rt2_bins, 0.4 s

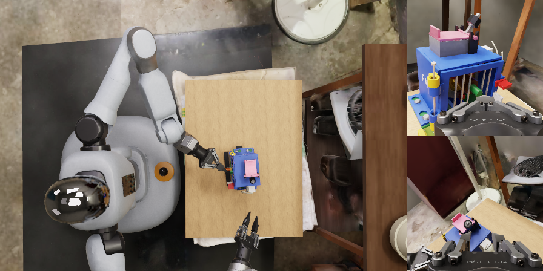R 525 -172 403, 38 76 -52, 68 -61 -40, 33. L 461 -12 224, 69 -63 -36, -63 -76 12, 0. Camera 343 132 1992, 2 1 -100, 99 -12 2

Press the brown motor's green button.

0 128 128 128 128 128 128 171 135 128 128 128 128 128 255
